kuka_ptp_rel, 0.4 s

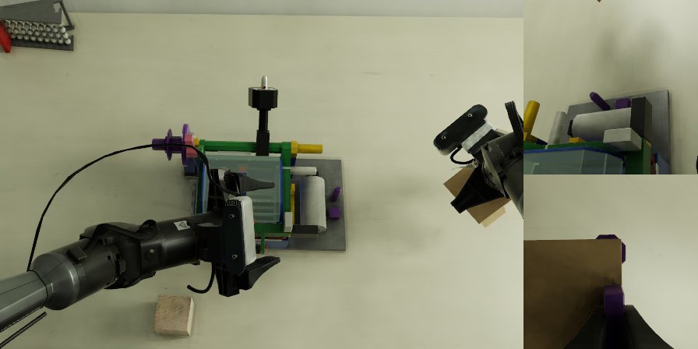R joints 1 91 -56 -30 44 -17, 339 -378 131, 31 -36 -88, 50 -73 47, 10. L joints -44 91 -38 56 -27 -7, 246 -29 156, 36 -80 -49, -87 -10 -48, 99. Camera 3 2 849, 42 -3 -91, 0 -100 4

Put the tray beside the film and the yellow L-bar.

R: PTP_REL {A1 3.63, A2 0.09, A3 -2.91, A4 9.98, A5 3.29, A6 -4.44}
R: GRIP(0.0)
L: GRIP(99.8)
